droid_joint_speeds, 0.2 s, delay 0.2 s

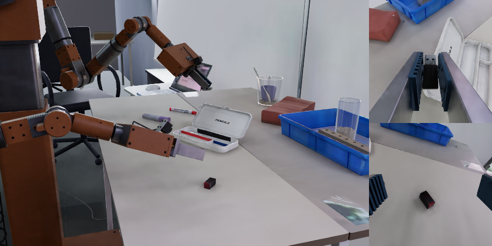R joints 68 -70 -83 -120 13 29 -8, 380 -394 88, 93 -1 -36, 9 -96 27, 88. L joints -108 -106 134 -104 3 78 -4, 560 -9 154, 58 -50 -65, -66 -75 -2, 14. Camera 144 -1127 401, 28 91 -30, 96 -29 0

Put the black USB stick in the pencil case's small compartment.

[0.00, 0.00, 0.00, 0.00, 0.00, 0.00, 0.00, 0.00, -0.04, -0.17, 0.21, 0.80, -0.33, -0.67, 0.30, 1.00]
